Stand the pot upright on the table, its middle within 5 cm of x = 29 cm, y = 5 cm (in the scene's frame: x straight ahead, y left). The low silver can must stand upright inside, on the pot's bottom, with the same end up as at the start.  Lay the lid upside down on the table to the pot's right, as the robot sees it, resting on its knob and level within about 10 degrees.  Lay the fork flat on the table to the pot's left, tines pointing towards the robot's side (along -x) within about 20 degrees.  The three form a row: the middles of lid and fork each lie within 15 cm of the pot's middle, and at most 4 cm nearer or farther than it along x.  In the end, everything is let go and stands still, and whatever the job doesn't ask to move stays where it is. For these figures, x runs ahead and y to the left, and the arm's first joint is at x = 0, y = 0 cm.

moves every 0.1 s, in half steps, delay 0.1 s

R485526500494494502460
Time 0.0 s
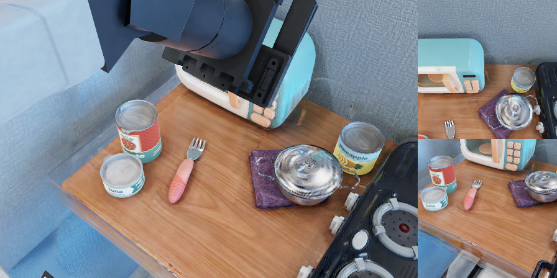C550 R509583337545565561580500441074

R471554499488490507460
R462572496484486509469
R456592492478484511490
R454598493477482512507
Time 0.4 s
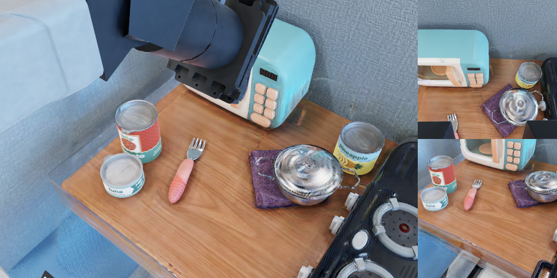C550 R505590337541569560583499444030

R456590492478482511500
R454590493478482511500
R452596493478480511500
R452596493477480512500
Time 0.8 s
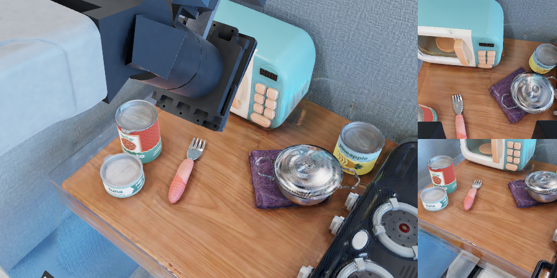C550 R499601337533575557587498451028

R451600490475480512500
R453602491475482512500
R454602488476482514500
R465580488479486513500
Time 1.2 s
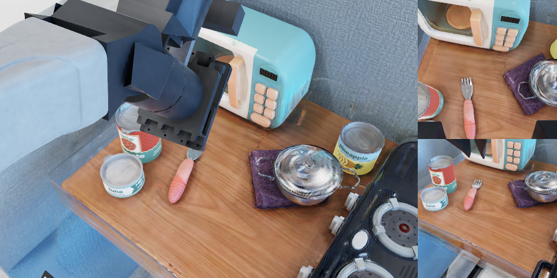C550 R493612337526581552591498459028

R468570489482488509500
R468564491484488509500
R467566487482488509500
R472564483482490509500
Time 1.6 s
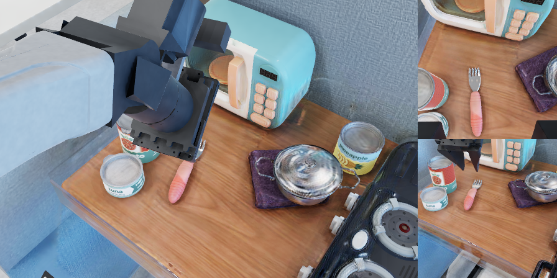C550 R489618337521584549593498463028

R474558484484490509500
R477554486484492509500
R477552486486492508500
R477550486486492508500
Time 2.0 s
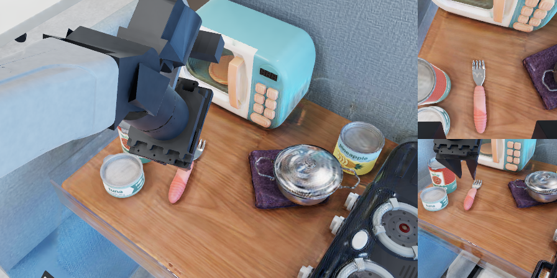C550 R488621337520586548594498465028

R476550484486492508500
R479548485486492508500
R481544484488494507500
R483538483488494507500
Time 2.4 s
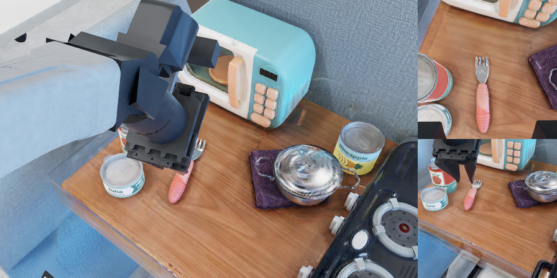C550 R487623337518587547594498466028

R483536483490494506500
R483534485490494506500
R483534485490494506500
R487528488491496506500
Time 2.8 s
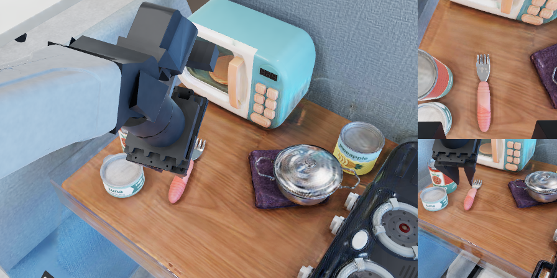C550 R486626336516588544595499468028

R493516492495498504500
R497506497
hold
hold
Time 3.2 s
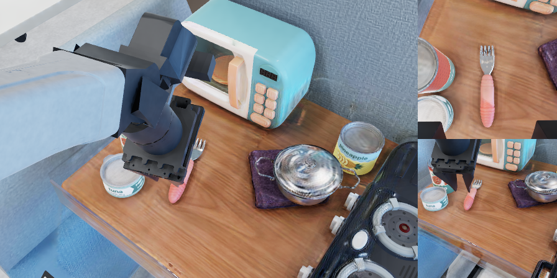C550 R485627335515589543595499469028

hold
R507518523502500499508
R513534544506500498508
R515542552506500498500
R510538541504500499500
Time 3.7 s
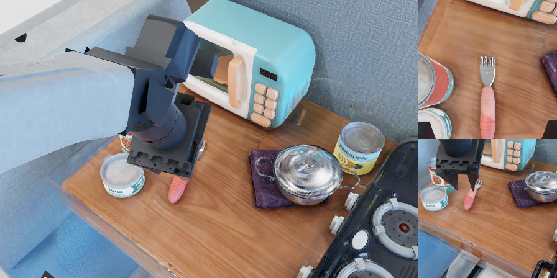C550 R487633343516587547595499470037

R507536523498502501500
R503534507494502502500
R501530502493502503500
R501522502494502502500
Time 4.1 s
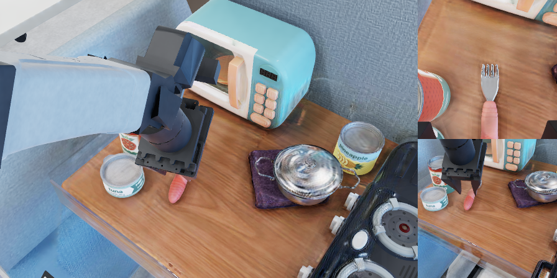C550 R487638344514589544596499470037

R501518502
R503514503498502501500
R503514503
R503518501496502501500
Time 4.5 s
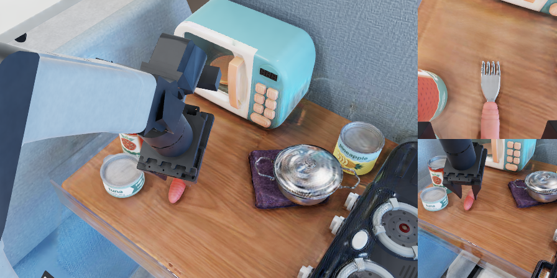C550 R487641344514590542596500471037

R503518501496502501500
R503512501
R503504501
R503500503
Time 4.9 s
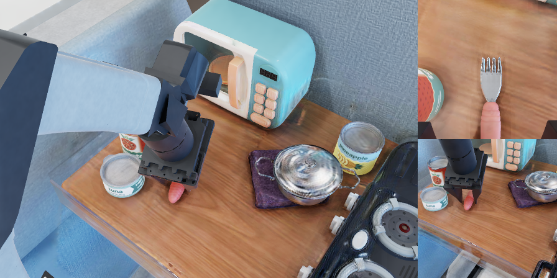C550 R487644344513591540596500471037

R503500503
hold
hold
hold
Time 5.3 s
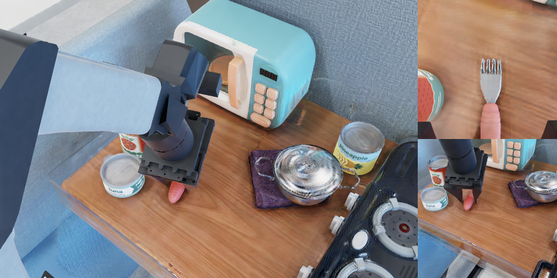C550 R487644344513590541596500471037

R503500501500502500463
R502500499500502500463
R502500499500502500479
R502500499500502500482
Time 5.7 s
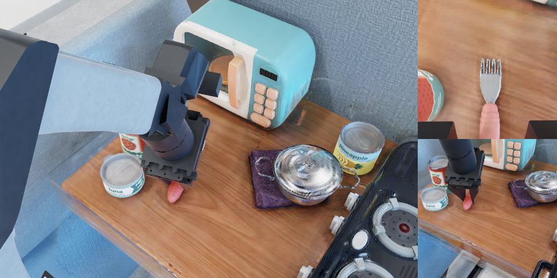C550 R487644344513590541596500471019

R502500499500502500482
R502500499500502500482
R501492502
R501482504504502499490
R502468506507502497490
R505456507511502496490
R506438509517500493490
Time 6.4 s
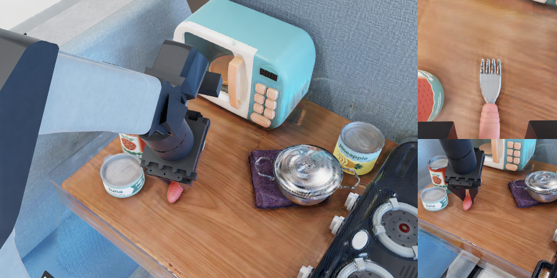C550 R487643344513590541595500470019

R507424512520500490490
R504438509516500491490
R502458506510500494490
R503474503507500497490
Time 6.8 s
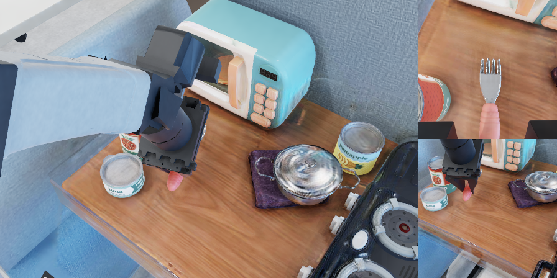C550 R488636345515587547595499470019

R503478501
R503478501
R501478502
R501482502
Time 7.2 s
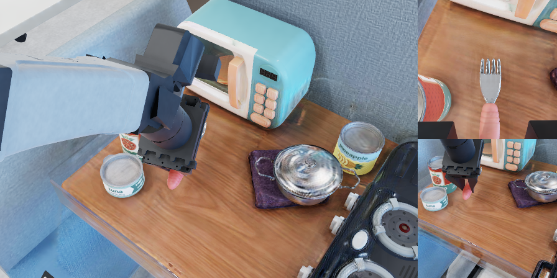C550 R488635346516586549595499470019

R500490500
hold
hold
hold
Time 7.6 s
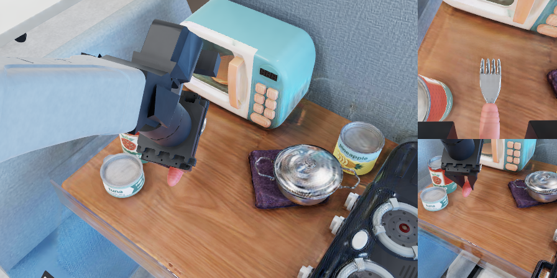C550 R487634344515587547595499470019

hold
R503482481487490505506
R506468461475482512500
R514448466476474514500
R524438484481468512500
R520446481478464515500
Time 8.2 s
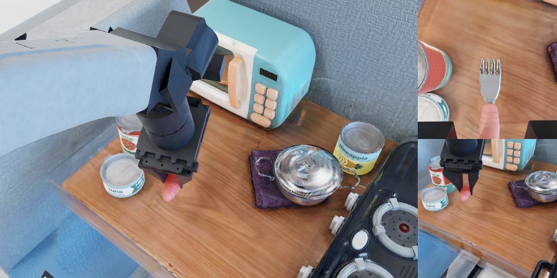C550 R487627335505595532597503477019

R517458474474462517500
R515480490487426499500
R515494511501388482500
R511502517508360473500
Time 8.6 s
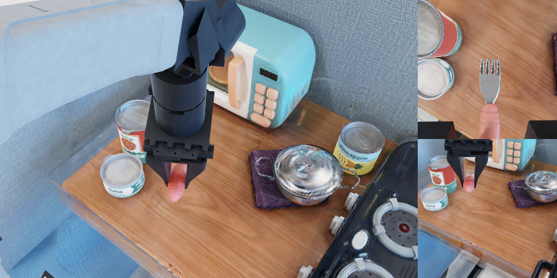C550 R489621330495598521600504505019

R506502515509344468500
R503502507510340466500
R504502509512336465500
R505502513512334465500
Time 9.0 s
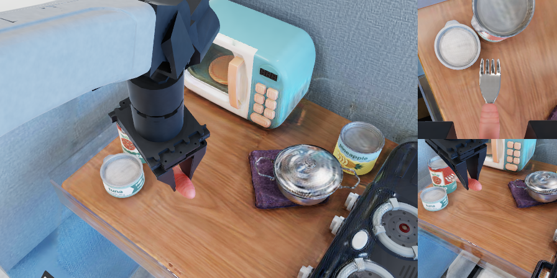C550 R489621329494598520569490572019

R506502519513332462500
R502532521501378480500
R499560520488424498500
R500556517486460503500
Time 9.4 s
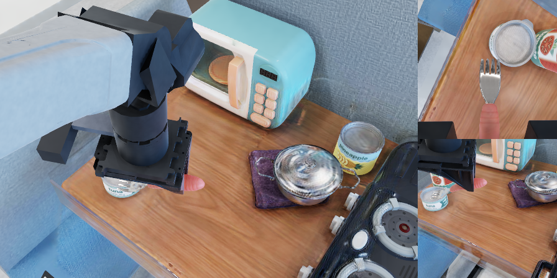C550 R490625330492598516508485599019

R497566510484478509500
R499562507486488508500
R497568503483494511500
R496554500487496510500
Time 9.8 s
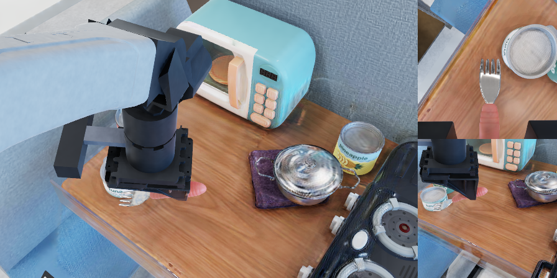C550 R490632331488599509503492600019

R496546501490498508500
R497542503492498507500
R496546501490498508500
R497544499490498508500
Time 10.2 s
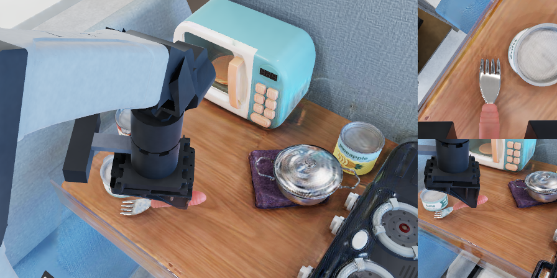C550 R490636331486599505503496600019

R497540499491498506500
R497538499491498506500
R497538499491498506500
R497540497490498506500
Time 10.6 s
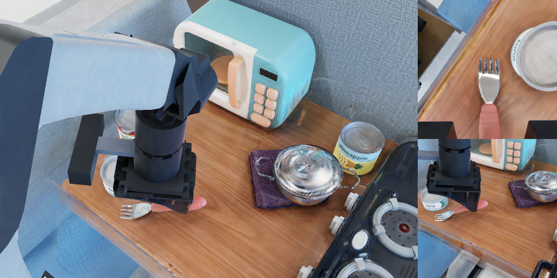C550 R490639331485599502503498600019

R497534497491498506500
R497528499493498505500
R498524501495498504500
R498522501
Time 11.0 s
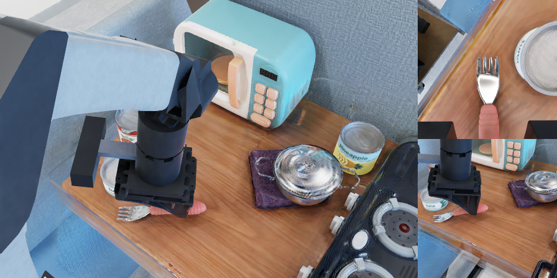C550 R490641331484599501503500600019

R498522501
R498522501
R498518501
R498508501
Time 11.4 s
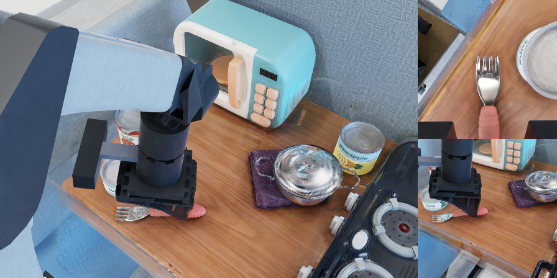C550 R489643331483598499502502600019

R501504502
hold
hold
R501500502500500500515
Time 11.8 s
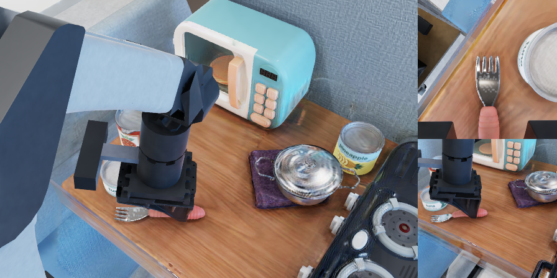C550 R489643331482598498502502600019

R500500500500500500515
R500500500502500499510
R501496502
hold
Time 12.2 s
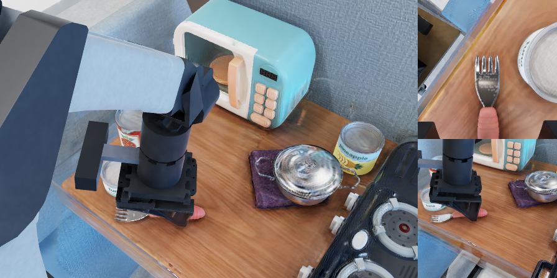C550 R489644331483598499501502600034

R499496498
R499496498
R518496501500500489500
R536496505501500480500
R538494526511500478500
R534492540517500484500
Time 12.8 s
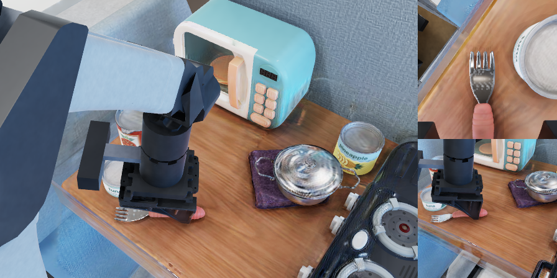C550 R492644334487599502501498600034

R521490546522500491500
R511490548523500497500
R499490550526500505500
R486490551526498511500
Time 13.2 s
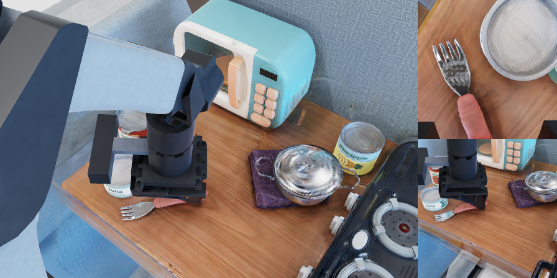C550 R495643343491598517501483598034

R474492549526496517500
R467492548526496522500
R460492546524494527500
R454494542523492530500
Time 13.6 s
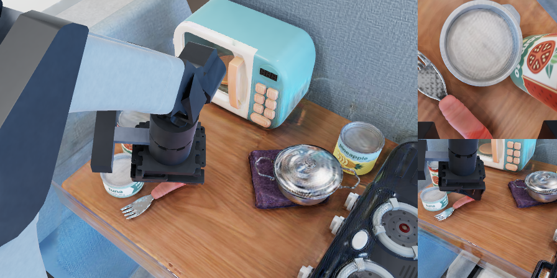C550 R492642350483594529500471596034

R466494529515494522500
R479496517510496513500
R491488504504500505500
R500476500504500499500
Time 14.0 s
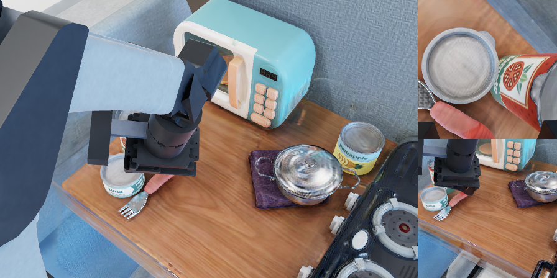C550 R488641354475590534501465594034

R505450496508502493500
R509424494513502488500
R512400502521502483500
R512392504527502481500
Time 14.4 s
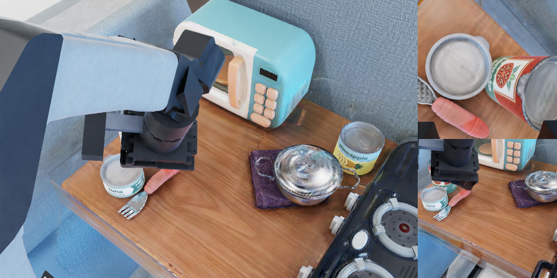C550 R488632354478589540500459591034

R512424502518502486500
R509460494507502491500
R506492493
R507496495
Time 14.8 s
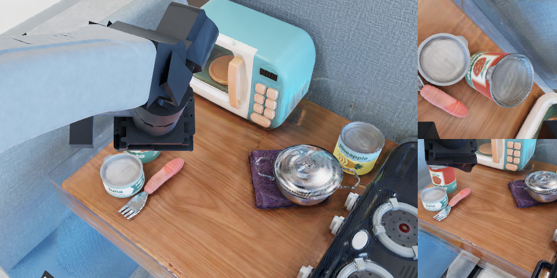C550 R489623354481586548498451587034

R509496494
R507496495
R507494495
R506494498
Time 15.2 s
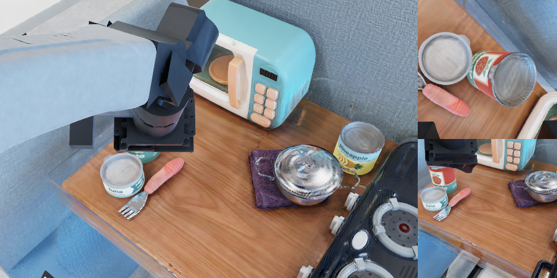C550 R489624354483587546498453588034

R504494500
R503492501
R501492502
R501494502
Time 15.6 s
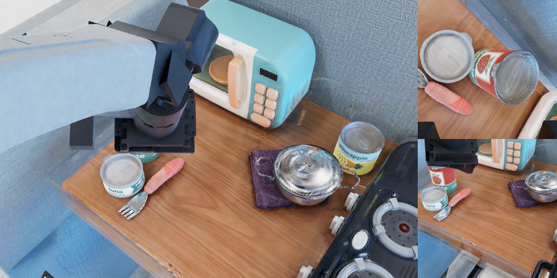C550 R490623353484587547498453588034

R501496502
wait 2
R510498498506514509500
R521496494508530514500
R526496490511542522500
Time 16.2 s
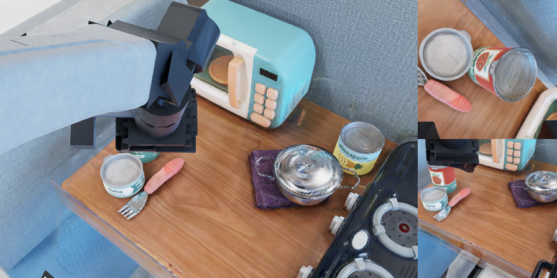C550 R493621354487585551505449586034

R519504484511546528500
R514514477509546533500
R512518476508548536500
R511516478510548535500
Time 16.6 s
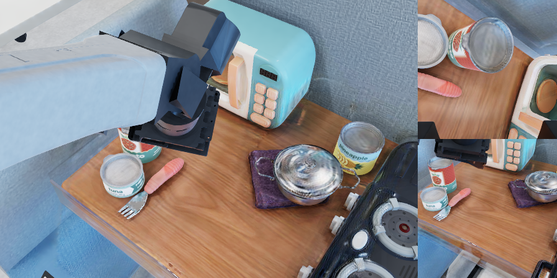C550 R499620351492581558527446579034

R510514481510548535500
R509516479510548537500
R511516480510548537500
R511516478510548537500
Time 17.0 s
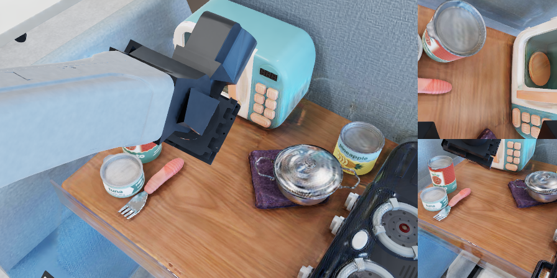C550 R504620349498576565552445565034

R511516480510548537500
R511516478512548536500
R511516480512548536500
R509516479510546537500
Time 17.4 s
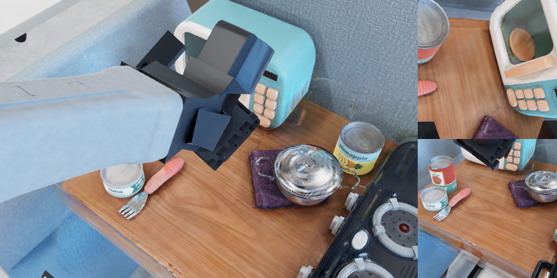C550 R509619347506571570572448546034

R511516480510546537500
R513516480512548534500
R515516479512550534500
R515518479512550534500
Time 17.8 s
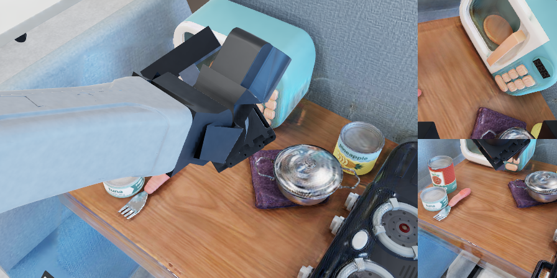C550 R513619344514567573587457524034

R519518477511550532500
R519518477511550532500
R518520475509552533500
R519520477511552532500
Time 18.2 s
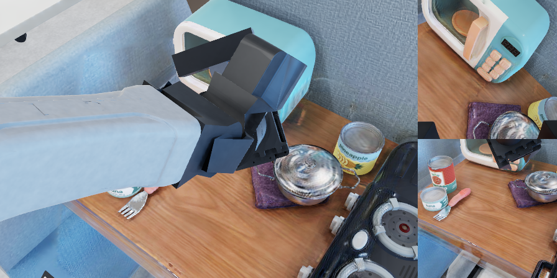C550 R518618342524564573594467499034

R521520478511552532500
R521522478511552532500
R523522478511552532500
R514522488508538525500
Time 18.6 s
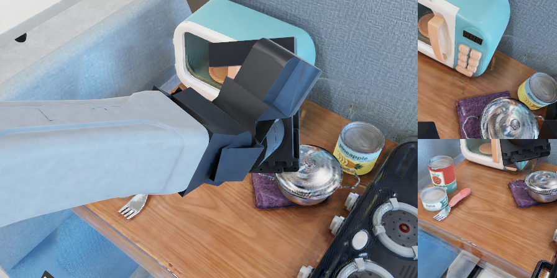C550 R523618338534563570594479473034

R515522490508534525500
R514520492507532523500
R519520493507532523500
R514518498505524517500
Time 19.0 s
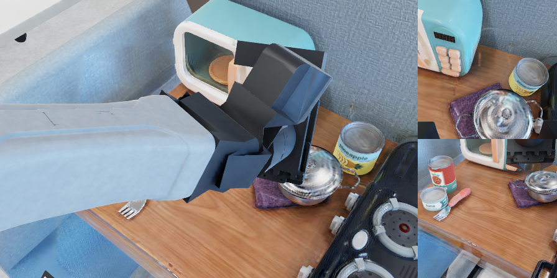C550 R525619336539564566590490457034

R517514500504524516500
R520510501506524515500
R522510500507528517500
R521512498507528517500
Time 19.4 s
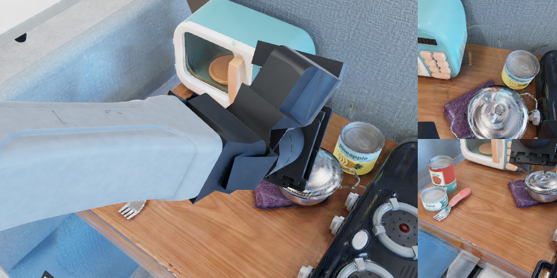C550 R527619335542564564586495448034

R515514500505520513500
R510514503502512510500
R507514506501508508500
R507512508500504506500
